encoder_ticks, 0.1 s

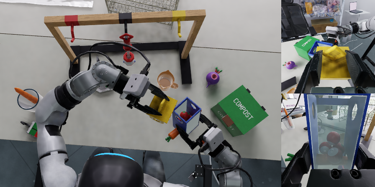R joints 27 -51 -22 -28 55 2 46, 216 -167 143, 67 74 -10, 73 -68 -7, 60. L joints -83 38 -37 1 -63 38 -59, 225 -84 265, -35 -91 -23, -94 35 1, 37. Camera 86 -43 927, 24 2 -97, 10 -100 0
2357,1466,1799,1732,2672,2067,2566,60,1108,2479,1625,2059,1337,2478,1376,37

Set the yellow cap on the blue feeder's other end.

2354,1467,1818,1759,2663,2041,2634,19,1091,2436,1632,2101,1335,2446,1362,0
